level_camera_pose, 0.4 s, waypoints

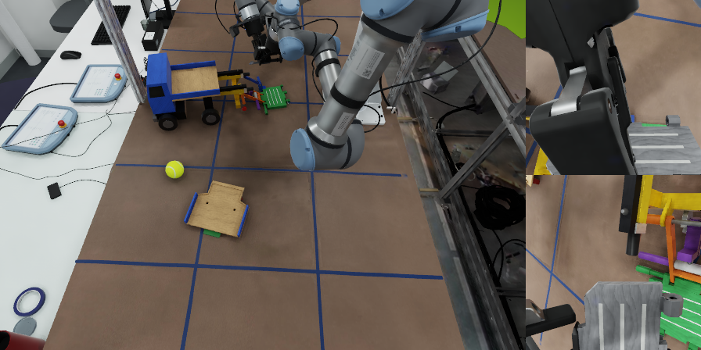R 14 792 1148, 35 78 -52, -26 62 74, 74. L 28 776 1117, -16 93 34, 96 7 27, 87. Camera 998, 0 82 57, 100 0 0
R503698537535578448474562574074 L507694529484593534596507527087

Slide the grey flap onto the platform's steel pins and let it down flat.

R503698537535578448474562574034 L507694529484593534596507526037
